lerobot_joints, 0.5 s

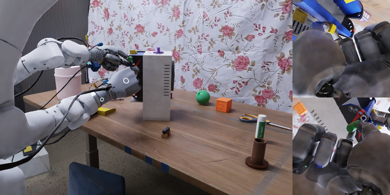R joints -87 -4 -33 -111 -52 -3 -48, 422 1 198, 80 55 -24, -60 76 -24, 7, tips -51 -161 224, -52 -175 226, -25 -142 131, -7 -151 124, 12 -154 121. L joints 71 12 29 -138 48 50 5, 517 75 216, 56 -57 -60, 72 70 1, 8, tips -48 156 222, -50 173 224, -20 145 129, -1 149 123, 18 154 119. Camera -250 -674 394, 72 63 -28, 66 -75 0
{"right_j1.pos": -86.9, "right_j2.pos": -4.2, "right_j3.pos": -33.0, "right_j4.pos": -111.3, "right_j5.pos": -51.6, "right_j6.pos": -3.0, "right_j7.pos": -47.5, "right_grip.pos": 7, "right_thumb_x.pos": -50.9, "right_thumb_y.pos": -160.9, "right_thumb_z.pos": 224.4, "right_index_x.pos": -51.8, "right_index_y.pos": -175.3, "right_index_z.pos": 225.7, "right_middle_x.pos": -25.5, "right_middle_y.pos": -142.3, "right_middle_z.pos": 130.8, "right_ring_x.pos": -7.0, "right_ring_y.pos": -150.6, "right_ring_z.pos": 123.7, "right_little_x.pos": 12.3, "right_little_y.pos": -154.4, "right_little_z.pos": 120.8, "left_j1.pos": 70.8, "left_j2.pos": 12.2, "left_j3.pos": 28.8, "left_j4.pos": -138.2, "left_j5.pos": 47.8, "left_j6.pos": 49.8, "left_j7.pos": 4.6, "left_grip.pos": 8, "left_thumb_x.pos": -48.5, "left_thumb_y.pos": 156.3, "left_thumb_z.pos": 222.4, "left_index_x.pos": -50.1, "left_index_y.pos": 173.2, "left_index_z.pos": 223.9, "left_middle_x.pos": -20.3, "left_middle_y.pos": 145.4, "left_middle_z.pos": 129.0, "left_ring_x.pos": -1.0, "left_ring_y.pos": 148.7, "left_ring_z.pos": 123.5, "left_little_x.pos": 18.0, "left_little_y.pos": 153.6, "left_little_z.pos": 118.7}

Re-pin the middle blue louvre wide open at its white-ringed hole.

{"right_j1.pos": -84.7, "right_j2.pos": -4.3, "right_j3.pos": -34.3, "right_j4.pos": -110.1, "right_j5.pos": -50.8, "right_j6.pos": -4.5, "right_j7.pos": -47.8, "right_grip.pos": 0, "right_thumb_x.pos": -51.2, "right_thumb_y.pos": -160.3, "right_thumb_z.pos": 224.8, "right_index_x.pos": -51.8, "right_index_y.pos": -175.4, "right_index_z.pos": 225.7, "right_middle_x.pos": -25.5, "right_middle_y.pos": -142.4, "right_middle_z.pos": 130.7, "right_ring_x.pos": -7.0, "right_ring_y.pos": -150.6, "right_ring_z.pos": 123.8, "right_little_x.pos": 12.3, "right_little_y.pos": -154.4, "right_little_z.pos": 120.8, "left_j1.pos": 71.0, "left_j2.pos": 12.1, "left_j3.pos": 28.9, "left_j4.pos": -138.1, "left_j5.pos": 47.4, "left_j6.pos": 49.6, "left_j7.pos": 4.4, "left_grip.pos": 0, "left_thumb_x.pos": -48.8, "left_thumb_y.pos": 155.6, "left_thumb_z.pos": 222.8, "left_index_x.pos": -49.9, "left_index_y.pos": 172.6, "left_index_z.pos": 223.7, "left_middle_x.pos": -20.3, "left_middle_y.pos": 145.5, "left_middle_z.pos": 129.0, "left_ring_x.pos": -1.0, "left_ring_y.pos": 148.7, "left_ring_z.pos": 123.5, "left_little_x.pos": 18.0, "left_little_y.pos": 153.6, "left_little_z.pos": 118.7}
